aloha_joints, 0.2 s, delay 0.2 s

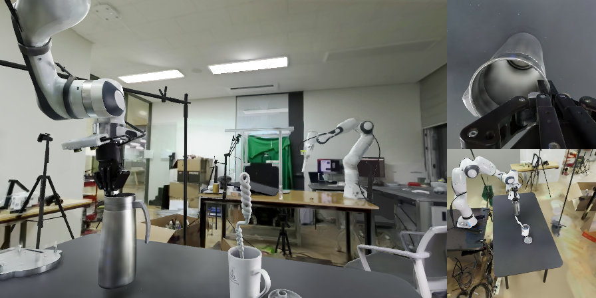R joints 10 17 16 -116 -11 131 32, 539 238 242, 2 -8 -100, -1 100 -8, 5. Camera 92 -317 344, 91 41 8, 41 -91 1
[0.176, 0.291, 0.278, -2.027, -0.198, 2.279, 0.552, 0.06]

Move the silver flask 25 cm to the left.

[0.281, 0.441, 0.294, -1.798, -0.221, 2.156, 0.664, 0.00]
